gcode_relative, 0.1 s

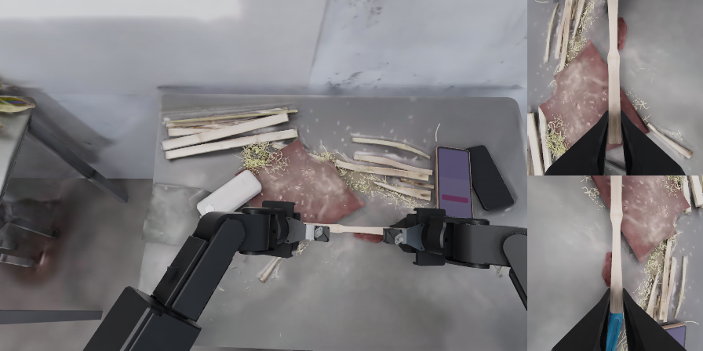R 569 -142 69, 27 40 -87, 96 -2 29, 17. L 574 59 63, 25 -48 -84, -95 3 -30, 17. Camera 409 103 764, 37 4 -93, 4 -100 -3

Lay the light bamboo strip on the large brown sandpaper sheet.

T1 G91 G1 X9.5 Y4.0 Z-3.7 A-0.1 B-1.3 C-0.3 S0.0
T2 G91 G1 X11.0 Y5.0 Z-3.7 A-0.3 B-1.3 C-0.2 S0.0
